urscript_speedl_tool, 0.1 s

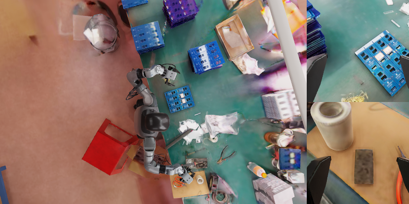R 181 1963 -529, 55 63 -55, -70 -1 -71, 74. L 77 1781 164, 74 59 -32, -39 -1 -92, 82. Camera 2019, -4 100 1, 100 4 0

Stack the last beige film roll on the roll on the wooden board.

speedl(in_tool([0.006, -0.018, -0.003, 0.05, 0.04, -0.03]), a=5) # right
rq_move(23) # right
speedl(in_tool([0.000, 0.000, 0.000, 0.00, 0.00, 0.00]), a=5) # left
rq_move(0) # left
